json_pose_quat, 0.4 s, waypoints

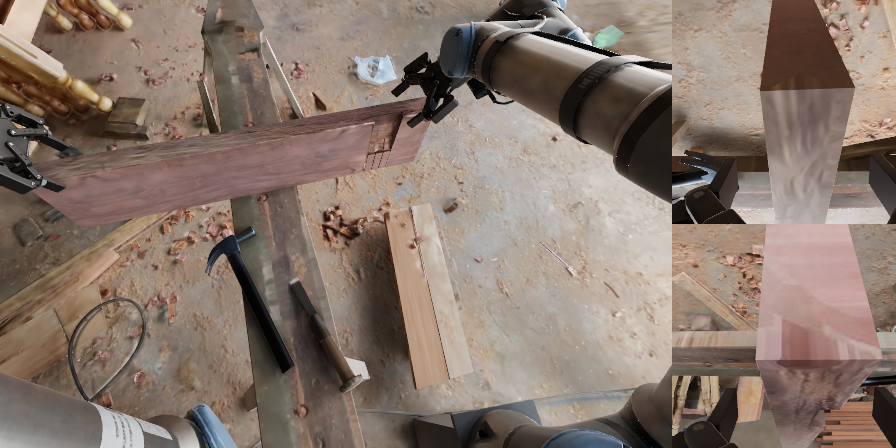R 671 -231 173, -9 70 -71, -99 -13 -1, 88. L 583 427 173, 6 -43 -90, 99 13 0, 87. Camera 148 24 699, 44 -12 -89, -15 -99 6
{"right": {"position": [0.671, -0.231, 0.173], "rotation": [0.252, -0.697, 0.608, 0.283], "gripper": 0.088}, "left": {"position": [0.583, 0.427, 0.173], "rotation": [0.169, 0.644, 0.731, -0.147], "gripper": 0.087}}

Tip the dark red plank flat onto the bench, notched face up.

{"right": {"position": [0.680, -0.306, 0.140], "rotation": [0.381, -0.614, 0.538, 0.433]}, "left": {"position": [0.576, 0.489, 0.150], "rotation": [0.404, 0.557, 0.633, -0.354]}}
